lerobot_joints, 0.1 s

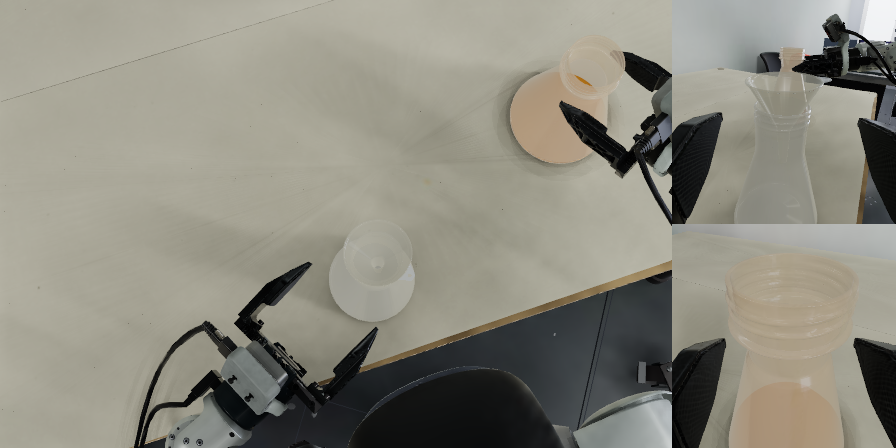R joints 3 -49 -23 2 44 13 45, 302 -295 123, 91 38 -17, 38 -92 -1, 69. L joints -4 58 -41 -26 -42 -28 -14, 198 14 136, 37 -92 16, -93 -37 1, 78. Camera 93 55 933, 21 -9 -97, -37 -93 0
{"right_j1.pos": 2.9, "right_j2.pos": -49.1, "right_j3.pos": -23.3, "right_j4.pos": 2.3, "right_j5.pos": 43.8, "right_j6.pos": 12.6, "right_j7.pos": 45.2, "right_grip.pos": 82, "left_j1.pos": -3.9, "left_j2.pos": 58.3, "left_j3.pos": -41.3, "left_j4.pos": -26.1, "left_j5.pos": -42.4, "left_j6.pos": -28.0, "left_j7.pos": -14.4, "left_grip.pos": 94}

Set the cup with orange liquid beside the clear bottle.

{"right_j1.pos": 0.5, "right_j2.pos": -48.9, "right_j3.pos": -21.0, "right_j4.pos": 3.4, "right_j5.pos": 42.5, "right_j6.pos": 13.0, "right_j7.pos": 44.1, "right_grip.pos": 81, "left_j1.pos": -3.9, "left_j2.pos": 58.3, "left_j3.pos": -41.3, "left_j4.pos": -26.1, "left_j5.pos": -42.4, "left_j6.pos": -28.0, "left_j7.pos": -14.4, "left_grip.pos": 96}
